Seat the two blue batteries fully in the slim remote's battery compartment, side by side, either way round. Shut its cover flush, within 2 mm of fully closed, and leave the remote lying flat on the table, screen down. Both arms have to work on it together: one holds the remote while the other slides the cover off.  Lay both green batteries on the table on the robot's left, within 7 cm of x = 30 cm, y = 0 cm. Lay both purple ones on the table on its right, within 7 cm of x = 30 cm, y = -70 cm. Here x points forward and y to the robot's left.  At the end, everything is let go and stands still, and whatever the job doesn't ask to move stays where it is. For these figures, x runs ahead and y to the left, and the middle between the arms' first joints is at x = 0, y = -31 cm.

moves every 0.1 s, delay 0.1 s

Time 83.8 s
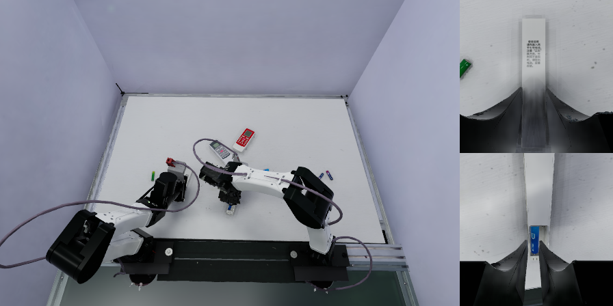C560 R500737332508596525596500471012 L451740349521562576597500474026

R501495499
R501495499
R500496499
R500497500
R499497500
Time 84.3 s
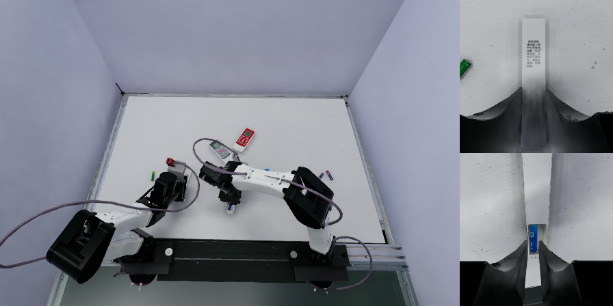C560 R501736332509596525596498471012 L451740349521562576597500474027

R499497501
R499497501
R499497502
R499497502
hold
hold
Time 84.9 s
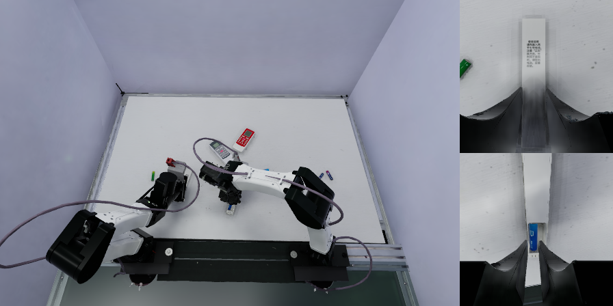C560 R500736332508596525596499471012 L451740349521562576597500474027

hold
hold
R504493499500500499513
R508485497499501497513
R508476501500505498510
R508471506502508499500
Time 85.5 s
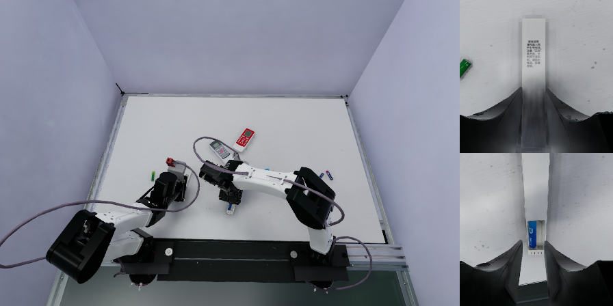C560 R501732332509596525596498471025 L451740349521562576597500474027

R519478518504519497500
R530487529504528496500
R546498544505540493500
R556505552505547491500
R558510554505549491500
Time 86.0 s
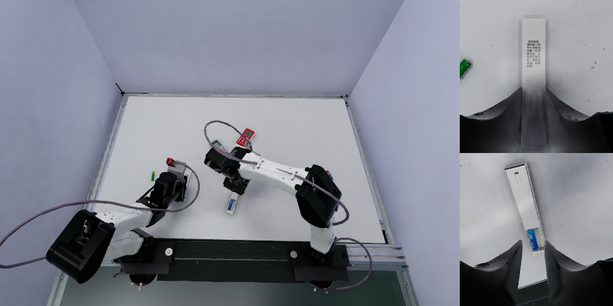C560 R508724341516595527584501446025 L451740349521562576597500474027

R556516553504548490500
R550523546502543490500
R544524541502538491500
R536524532501530493500
R529524526501524494500
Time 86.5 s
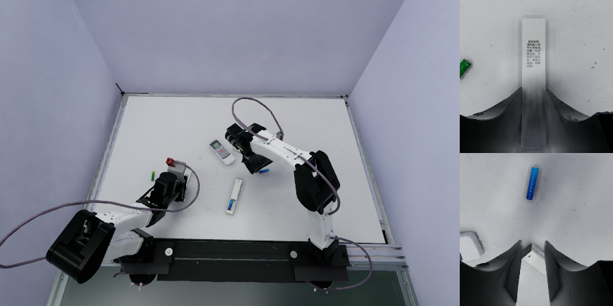C560 R526726362535592520544503410025 L451740349521562576597500474027

R521525514498516494500
R516527505497510494500
R511523498496505495500
R509519496496503495500
R509518496496502495500
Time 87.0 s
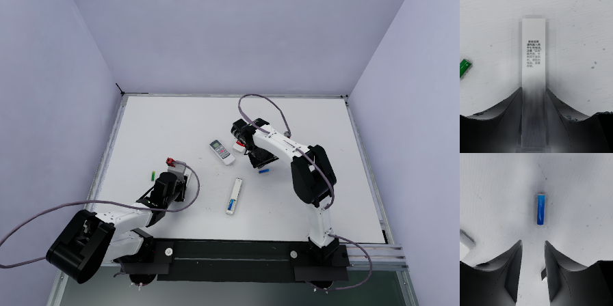C560 R530729368539591516529504404025 L451740349521562576597500474027

R509518496495502495500
R509518496495502496500
R509518496495502496500
R508516496496502496500
R507511496497501497500
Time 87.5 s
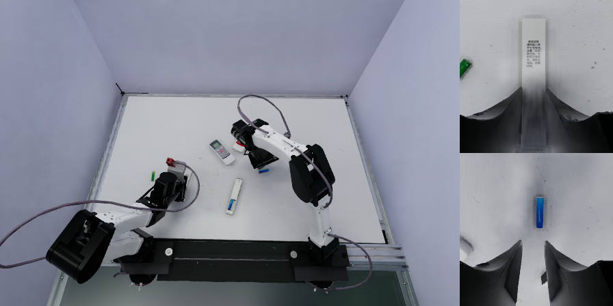C560 R531732368541590513527502404025 L451740349521562576597500474027

R505506496498500498500
R503503497
R502501499
hold
hold
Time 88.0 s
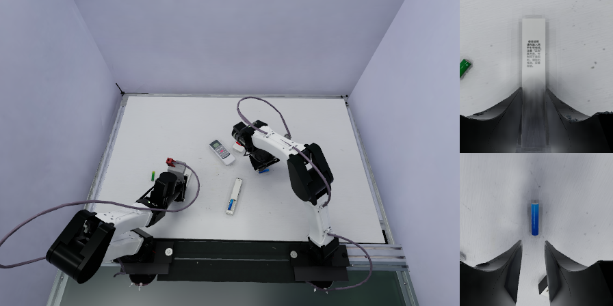C560 R533734367543590512527500404025 L451740349521562576597500474027

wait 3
R503505503
R506510506502499501500
R510515506
R510517506
R505512508503499502500
R499507509503498503500
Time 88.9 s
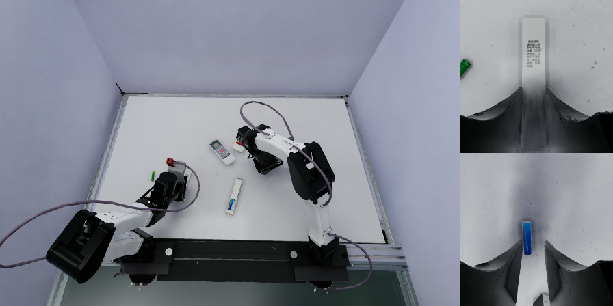C560 R538741366545589509526497403025 L451740349521562576597500474027

R496504509503498503500
R497506505502498502500
R498505503
R497503503
R497501504
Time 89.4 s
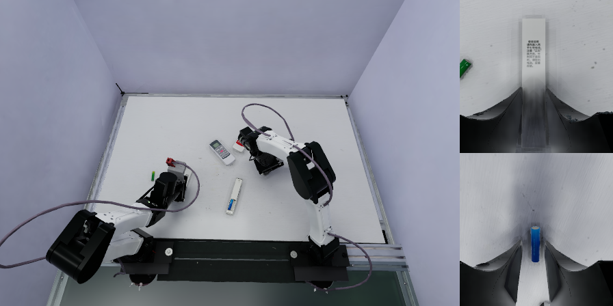C560 R538742367544589510527498404025 L451740349521562576597500474027

R497501504
R497501504
R497501504
R497501504
R497501504
R497501503
R497501503
R497501503
R497501503
R498501502
R498501502
R498501502
R498501502
R498501502
R498501502
R498501502
R498501502501500501475
R498501502501500501475
R498501501500500501485
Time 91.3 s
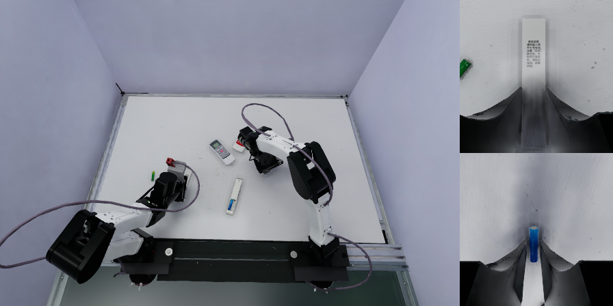C560 R538742368543589512528499404012 L451740349521562576597500474027

R499501500500500500491
R499501499499500500491
R499501499500501500491
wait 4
R502492495497500499491
R505483489495499498491
R499466491496496500491
R492450493498492502491
R474444487499481506491
